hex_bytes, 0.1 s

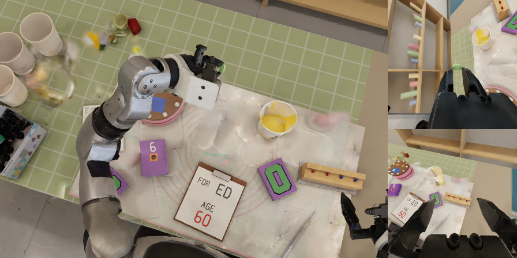R 315 711 61, -8 63 77, 100 4 7, 81. L 43 662 290, 74 58 33, -27 71 -66, 16. Camera 924, 0 97 25, 100 0 0

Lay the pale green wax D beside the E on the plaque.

8008008008008008000007248CD87F6D46B179CFFF
